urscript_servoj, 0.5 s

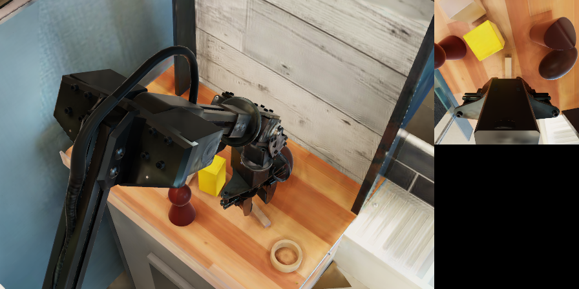R joints 8 36 12 1 42 -70, 343 49 33, -1 0 -100, 97 -22 -1, 27. Camera 38 -166 672, 43 40 -81, 68 -74 0
servoj([0.1415, 0.6239, 0.2112, 0.0234, 0.7358, -1.2164])
rq_move(133)

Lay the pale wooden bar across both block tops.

servoj([0.1579, 0.6623, 0.2058, 0.0241, 0.7037, -1.2168])
rq_move(137)
